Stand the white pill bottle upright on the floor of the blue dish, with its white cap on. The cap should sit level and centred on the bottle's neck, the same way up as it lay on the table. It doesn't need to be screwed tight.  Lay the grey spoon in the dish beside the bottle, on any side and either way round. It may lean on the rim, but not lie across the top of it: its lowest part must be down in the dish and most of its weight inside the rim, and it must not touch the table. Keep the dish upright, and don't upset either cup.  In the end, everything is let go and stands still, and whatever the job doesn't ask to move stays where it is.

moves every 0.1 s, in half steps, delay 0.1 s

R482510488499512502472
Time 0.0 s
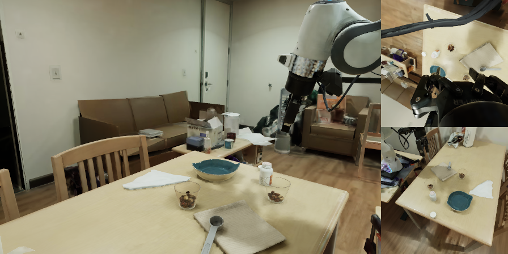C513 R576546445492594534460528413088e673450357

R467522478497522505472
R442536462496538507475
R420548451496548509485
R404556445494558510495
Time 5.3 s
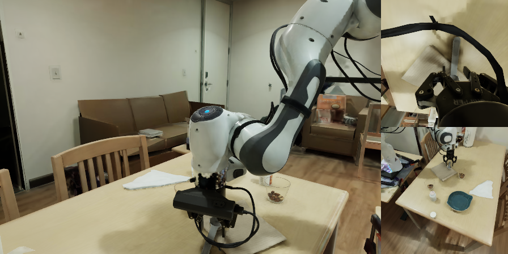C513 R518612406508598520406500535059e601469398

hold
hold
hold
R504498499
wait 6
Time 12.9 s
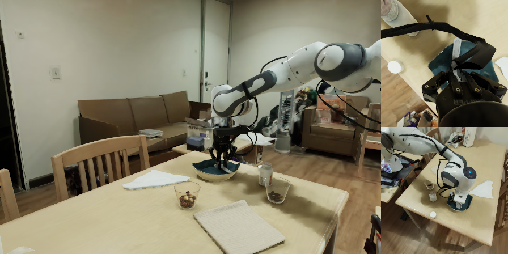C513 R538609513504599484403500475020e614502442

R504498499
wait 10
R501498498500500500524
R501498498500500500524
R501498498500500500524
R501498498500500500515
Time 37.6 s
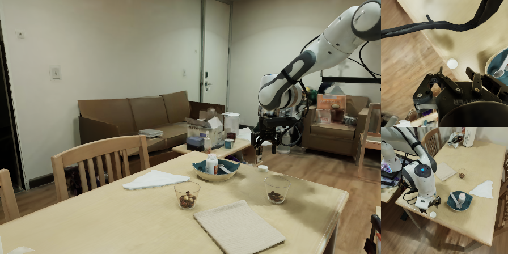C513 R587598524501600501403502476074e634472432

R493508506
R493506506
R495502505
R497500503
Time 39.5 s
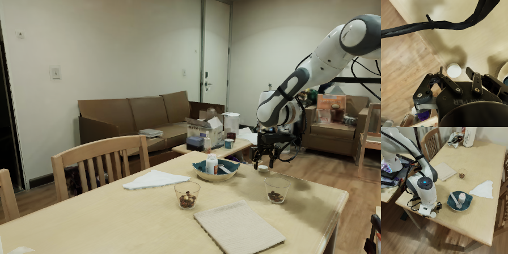C513 R586615525499600500403499475074e632481439

R501500504
R501500504
hold
hold
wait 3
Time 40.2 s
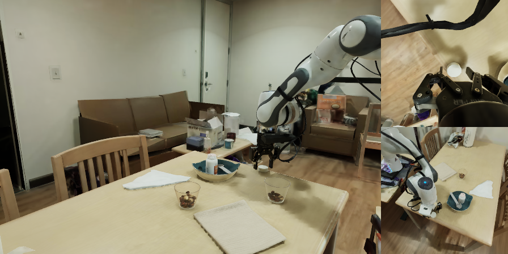C513 R586615525500600500403500474074e632481439

hold
hold
hold
R500500500500500500460
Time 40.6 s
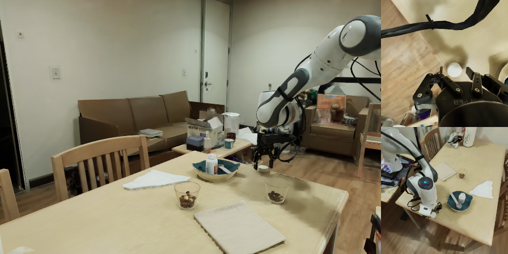C513 R586615525500600501403500474074e632482439

R500500500500500500460
R500500500500500500460
R500500500500500500460
R500500500500500500460
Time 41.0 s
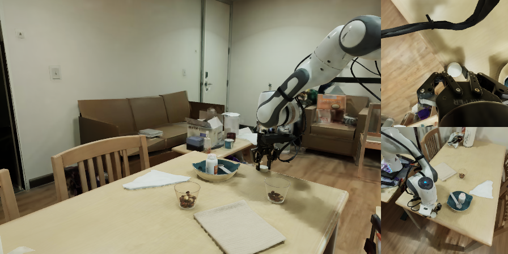C513 R586615525500600501403500474047e632482439

R499500498500500500460
R499500498500500500460
R499500498500500500460
hold
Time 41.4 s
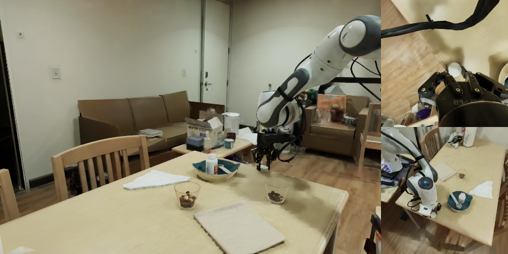C513 R586615525500600501403500474043e632482439

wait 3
R499476498500496500490
R498450499500494500490
R491416496500488500490
R485386490498484501490
R465366476496480499490
R448356469496476499490
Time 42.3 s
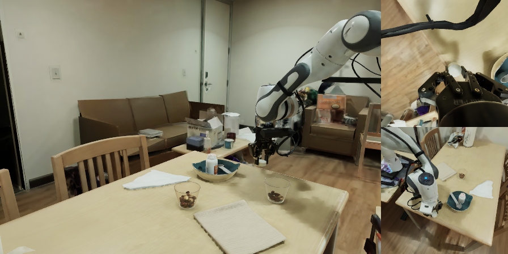C513 R583606527500600503404501471043e632478436

R421374459496476499490
R400394453494474500490
R384428448494474500490
R375452451494474500490
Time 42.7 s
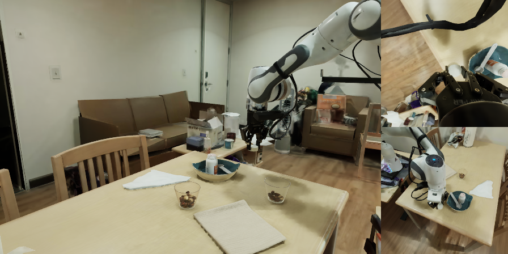C513 R573590524500600503407501463043e631472431

R371474454494474500490
R369488459495476497490
R368500465495476497490
R368506472495478497490
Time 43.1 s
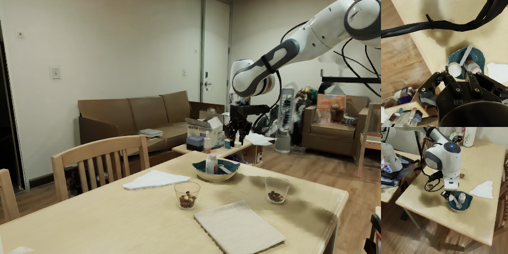C513 R550584515499600503413501450043e623474429

R380510477496482499490
R391510482496484499490
R421520490496488499490
R445526496496490499490
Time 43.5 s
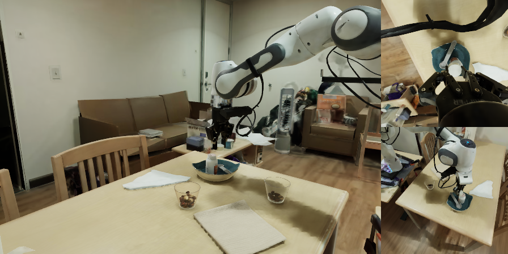C513 R532585510499600503419501442043e615481430

R471530502496494499490
R489530505496496499490
R497518505496496499490
R497506503
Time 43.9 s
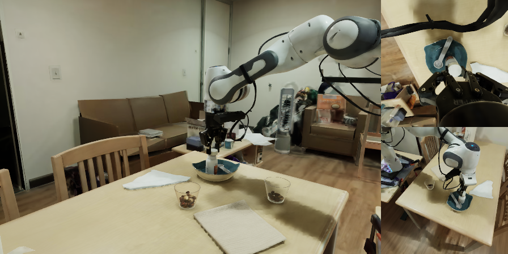C513 R527590510500600502420501440043e611486431

R497496503
R498492501
R499494498
R499494498
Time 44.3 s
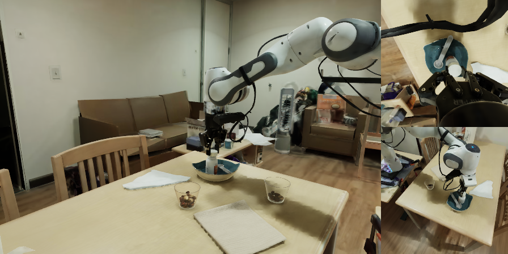C513 R527591511499600502420501440043e611487432

R499496498
hold
hold
hold
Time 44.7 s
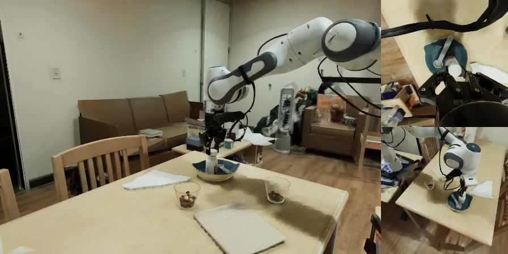C513 R526590510500600502421501439043e611487432

hold
hold
hold
hold
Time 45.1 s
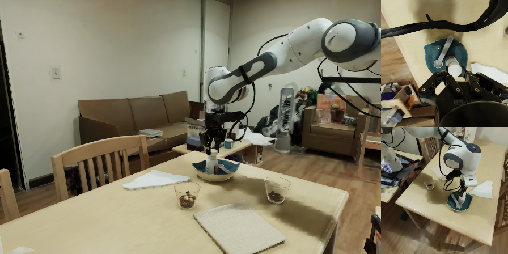C513 R526591511500600501421500439043e611488432

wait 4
R499500502
R497502505
R497502505
R497504505
R499504502
hold
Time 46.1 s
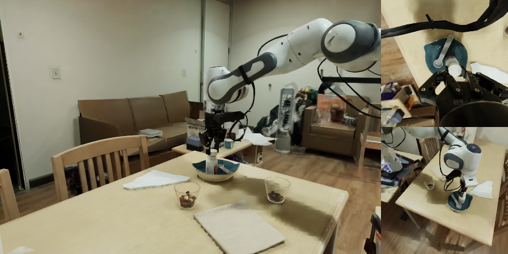C513 R526591511500600501421500439043e611488432

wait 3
R499508502
R499514502
R498518501
R498520501
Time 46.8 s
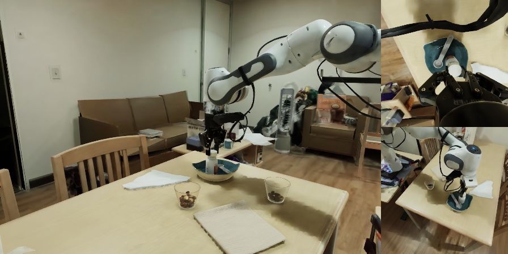C513 R526592511500600501421500439043e611489433

R497520503
R497520505
R495514505
R495510505
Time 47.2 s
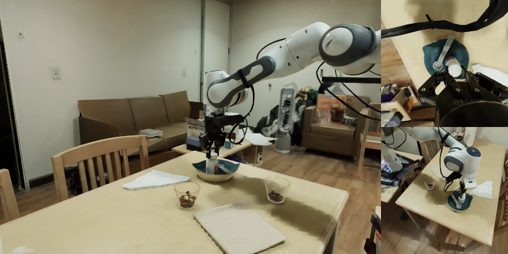C513 R527594510500600499421500439043e610490433

R493504506
R495504505
R495504505
R495504505
R495504505
R497504505
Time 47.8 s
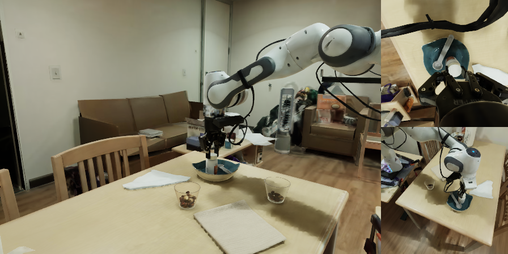C513 R526595511500600500421499439043e610490434

R501504502
R502504501
R502504499
R502504499
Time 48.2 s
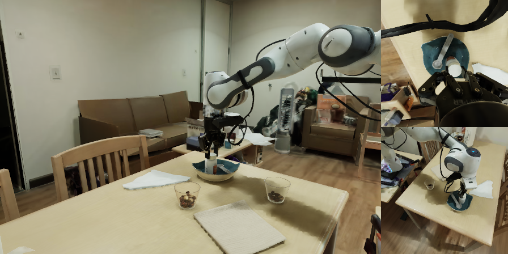C513 R526595511499600500421500439043e610491433

R504504499
R504504499499500498532
R504504499499500498532
R504504499499500498532
R502500499500500500524
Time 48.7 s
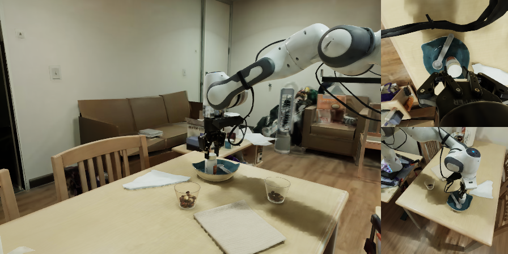C513 R526596511500600500421500439056e610491433

R501496502500500500514
R501492502500500500505
R501492502
R501494502
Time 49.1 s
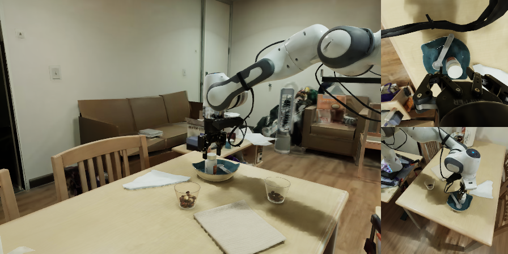C513 R526596511500600500421500439074e609491434

R502494499
R502496499
R503498497
R503498497
R503498497
R503474497
R503452497
R503430497
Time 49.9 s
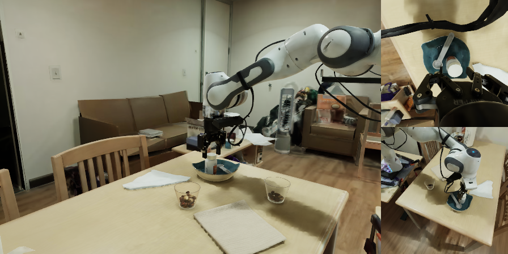C513 R526595512500600501421500439074e610491433

R502416493
R502424491
R499436488
R498464486
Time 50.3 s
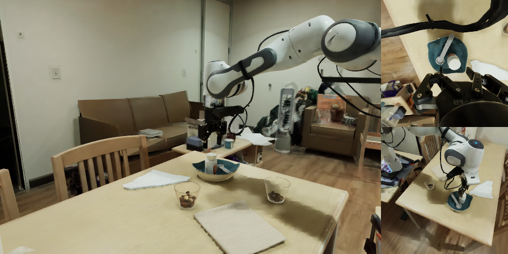C513 R526584513501600502421502439074e611487432

R496484485
R496496485
R494500485
R494500485
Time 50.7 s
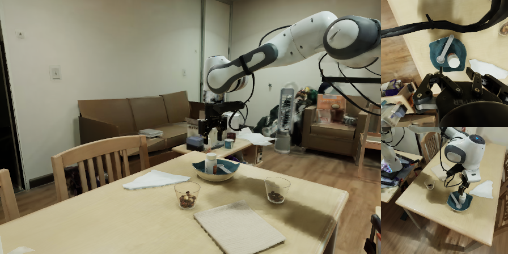C513 R527581513501600502421502439074e611485431

R495500489
R498500492
R501500496
hold
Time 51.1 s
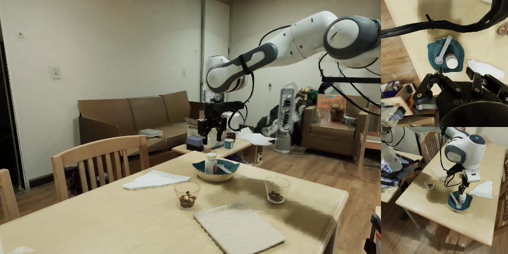C513 R526581511500600501421500439074e611485431

hold
hold
hold
hold
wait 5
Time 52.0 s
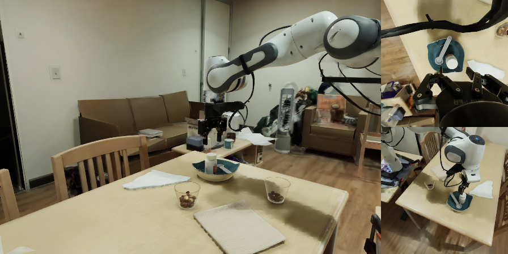C513 R526581511500600500421500439074e611485431

hold
hold
hold
hold
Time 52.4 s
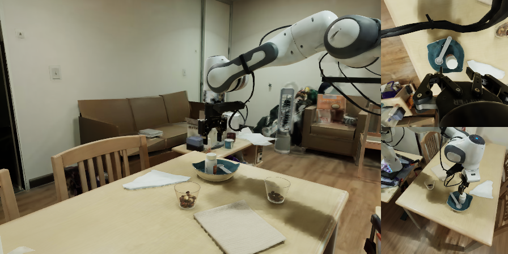C513 R526581511500600500421500439074e611485431

done
